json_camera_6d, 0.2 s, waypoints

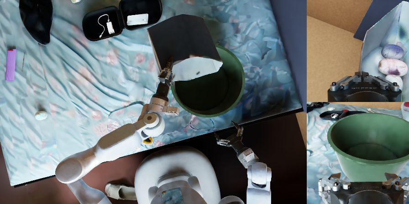R 360 123 1266, -37 -66 65, 86 -51 -2, 103. L 79 -186 1019, 27 -95 18, 33 27 91, 4. Camera 1488, -5 -4 -100
{"right": {"position": [0.360, 0.123, 1.266], "rotation": [-0.342, -0.558, -0.756, 0.862, -0.506, -0.016], "gripper": 0.103}, "left": {"position": [0.079, -0.186, 1.019], "rotation": [0.905, 0.189, -0.381, 0.326, 0.266, 0.907], "gripper": 0.004}}

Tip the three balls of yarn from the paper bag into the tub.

{"right": {"position": [0.360, 0.123, 1.266], "rotation": [-0.342, -0.558, -0.756, 0.862, -0.506, -0.016], "gripper": 0.103}, "left": {"position": [0.137, -0.200, 1.046], "rotation": [0.917, 0.273, -0.291, 0.278, 0.087, 0.957], "gripper": 0.000}}
